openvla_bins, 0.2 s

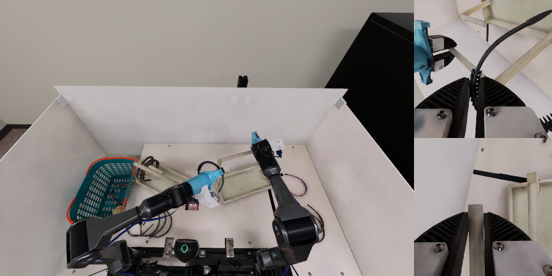R 253 58 839, 25 6 97, 26 96 -13, 17. L 54 142 718, 61 -15 78, -65 46 60, 10. Camera 923, 1 -64 -77

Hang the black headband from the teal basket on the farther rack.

128 128 128 128 128 128 0 139 138 126 132 135 136 0
